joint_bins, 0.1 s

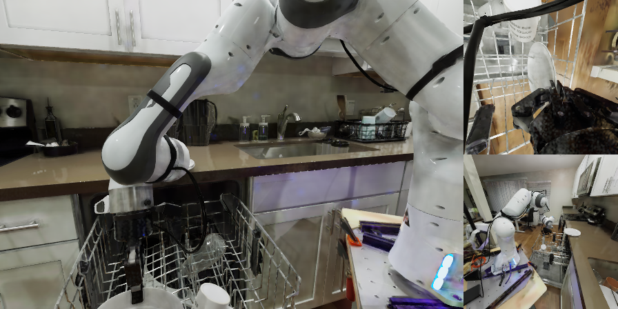R joints 3 45 15 -103 14 136 -36, 554 240 -140, -26 29 -92, -60 70 39, 5. Camera 235 527 245, 36 -91 -23, -93 -37 0

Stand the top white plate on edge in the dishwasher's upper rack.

128 128 128 128 128 128 128 8
